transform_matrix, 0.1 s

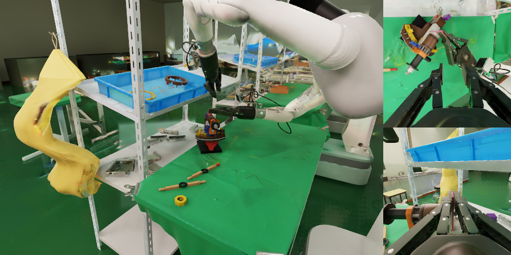R 489 -39 214, 77 63 10, 63 -77 0, 4. L 432 25 328, 7 -60 -80, -13 -80 59, 36. Camera 2 988 551, 47 -81 -35, -86 -51 0
right matrix: -0.083 0.634 0.769 0.489 -0.065 -0.774 0.630 -0.039 0.994 0.002 0.105 0.214; gripper: 0.004
left matrix: 0.990 -0.126 0.069 0.432 -0.061 -0.801 -0.596 0.025 0.130 0.586 -0.800 0.328; gripper: 0.036

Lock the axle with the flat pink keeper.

right matrix: -0.081 0.635 0.768 0.490 -0.065 -0.772 0.632 -0.039 0.995 0.001 0.104 0.214; gripper: 0.017
left matrix: 0.984 -0.152 0.089 0.442 -0.071 -0.805 -0.588 0.028 0.161 0.573 -0.804 0.331; gripper: 0.037
